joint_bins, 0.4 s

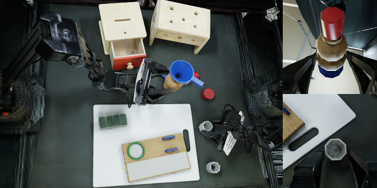R joints 48 3 53 114 -50 -44, -97 -186 41, 39 57 -72, 82 -57 -1, 35. L joints 11 33 36 -159 103 -9, 7 -19 218, -21 -82 54, 97 -26 -1, 52. Camera -252 200 863, 32 -18 -93, -6 -98 17

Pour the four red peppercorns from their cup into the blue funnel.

128 138 127 122 130 137 96 128 128 128 128 128 128 162
